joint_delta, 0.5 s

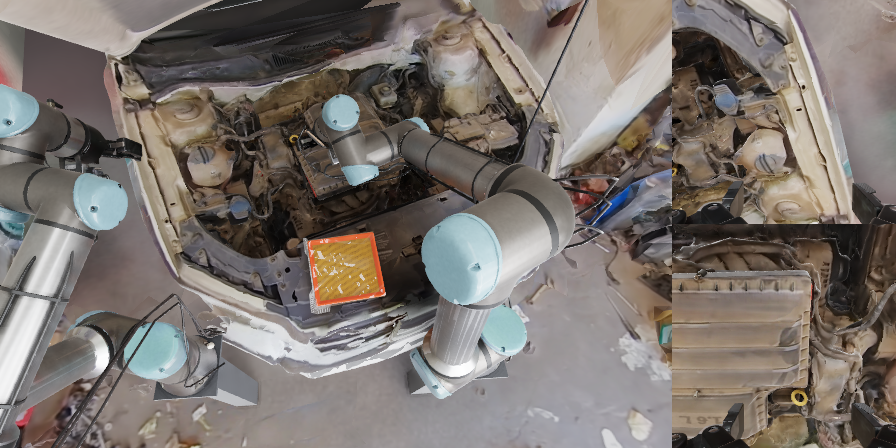R joints 115 -77 103 -149 -93 4, 562 7 242, 51 19 -84, -34 94 0, 87. L joints 73 -125 112 -104 -81 -17, 380 456 416, 47 2 -88, -4 100 0, 87. Camera -192 -3 1046, 51 -3 -86, -6 -100 0

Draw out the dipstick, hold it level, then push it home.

R498453535512501498501 L500500500500500500501
